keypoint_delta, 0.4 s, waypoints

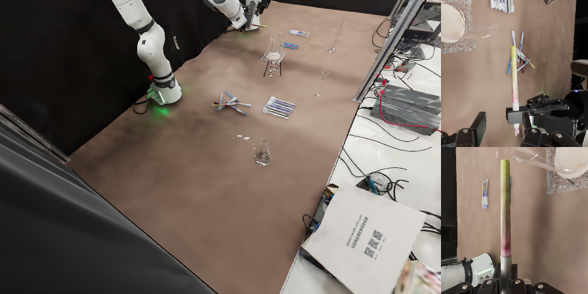R 117 542 1283, 42 64 64, -33 77 -55, 11. L 191 488 1329, -42 65 -63, -37 -76 -53, 44. Camera 840, -7 81 59, 100 8 0

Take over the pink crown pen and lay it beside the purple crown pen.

R522496502498514489503497501 L481549437502501497504506505
